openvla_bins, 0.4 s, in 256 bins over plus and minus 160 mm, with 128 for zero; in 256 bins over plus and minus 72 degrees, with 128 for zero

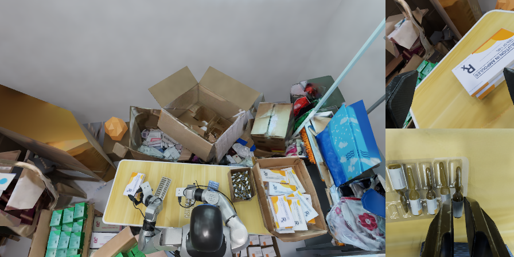R -6 408 1205, 0 45 89, 5 -89 45, 9. L -317 353 1101, -79 -21 58, 62 -24 75, 81. Camera 1249, 0 -57 -82

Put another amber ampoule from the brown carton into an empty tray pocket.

128 128 129 129 128 128 74 128 128 128 128 128 128 255
